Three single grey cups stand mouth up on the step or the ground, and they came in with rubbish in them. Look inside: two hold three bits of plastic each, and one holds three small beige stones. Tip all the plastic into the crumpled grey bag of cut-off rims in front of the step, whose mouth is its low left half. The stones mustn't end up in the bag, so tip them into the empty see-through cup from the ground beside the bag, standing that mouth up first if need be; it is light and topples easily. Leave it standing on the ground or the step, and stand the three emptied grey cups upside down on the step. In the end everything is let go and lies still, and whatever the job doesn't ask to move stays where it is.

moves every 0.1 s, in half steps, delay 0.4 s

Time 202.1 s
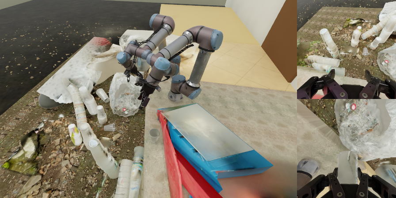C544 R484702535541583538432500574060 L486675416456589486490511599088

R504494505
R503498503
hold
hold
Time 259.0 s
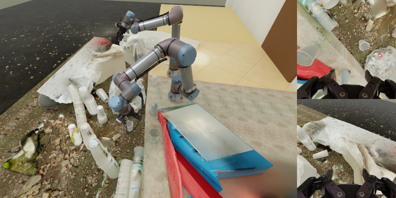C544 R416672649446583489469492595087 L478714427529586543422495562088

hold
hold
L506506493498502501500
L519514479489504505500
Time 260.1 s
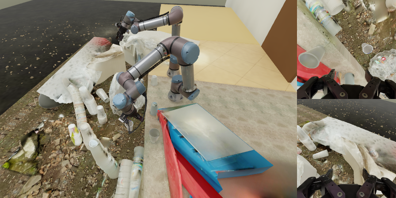C544 R416672649446583489469492595087 L483715422525591533423498564088

L579502432454504514500
L555498456469502509500
L533498475483500505500
L517498488490500502500
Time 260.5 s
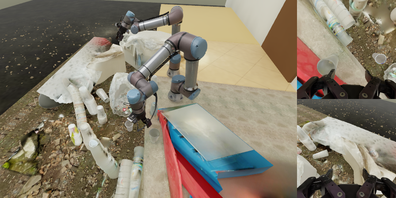C544 R416672649446583489469492595087 L494719410515599508426506567088

L508500494
L503500497
hold
hold
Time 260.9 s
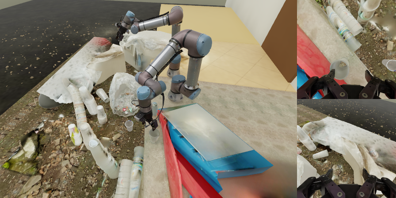C544 R416672649446583489469492595087 L502719404511599492426513566088

hold
L502512505500500500460
L505522511500500500460
L505522511500500500460
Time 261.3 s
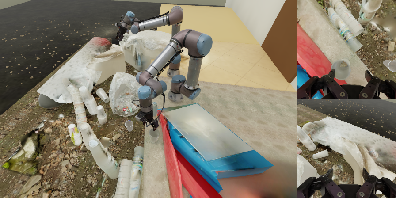C544 R416672649446583489469492595087 L503719403510599491426514566088

L506530508
L506536504500500500460
L504542500500500500468
L505548498502500499479
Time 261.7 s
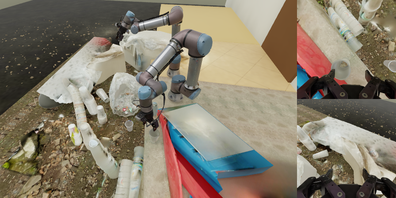C544 R416672649446583489469492595087 L503720403510599490426514566081

L505548498502500499479
L505542498502500499491
L504532498500500500473
L502520499500500500474
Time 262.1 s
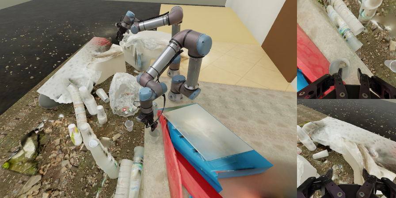C544 R416672649446583489469492595087 L504723404510599490426514566042

L502512499500500500474
L502508499500500500474
L502506499500500500487
L502504499
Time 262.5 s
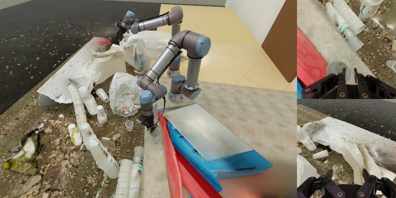C544 R416672649446583489469492595087 L504728404510599491426514566026

L502492499
L503478501
L503448501
L500420500
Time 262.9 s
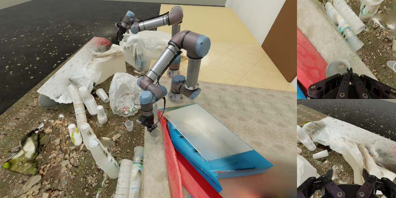C544 R416672649446583489469492595087 L504729404510599490426514566002

L499428498
L500446500
L500468500
L500482500
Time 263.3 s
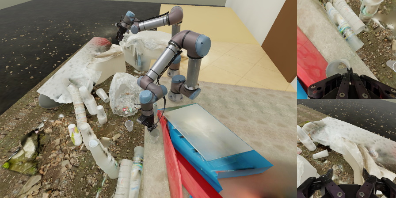C544 R416672649446583489469492595087 L504727404510599491426514566002

L499490498
L499494498
hold
hold
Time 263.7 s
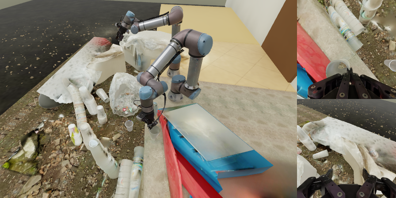C544 R416672649446583489469492595087 L504720404510599490426514566002

hold
R499500492
R492504471500496504500
R486512438497492508500
R477520399495486513500
R476526356490478517500
R477532314488472523500
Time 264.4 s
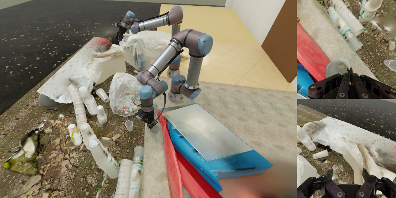C544 R416672649446583489469492595087 L504719404510599490426514566002

R487536276483466527500
R502538246480462529500
R509528297484468522500
R527528283482466523500
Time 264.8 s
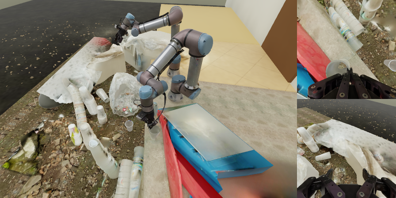C544 R413674638442580484464492593087 L504719404510599490426514566002

R550526270478462525500
R576526246475456527500
R569520295478464520500
R593518289477460521500
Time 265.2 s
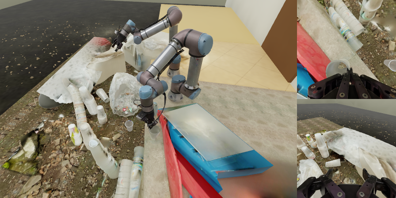C544 R412678612437572471452494587087 L504719404510599490426514566002

R615514290474458520500
R642512282472454521500
R620508331477464517500
R637506339477462517500
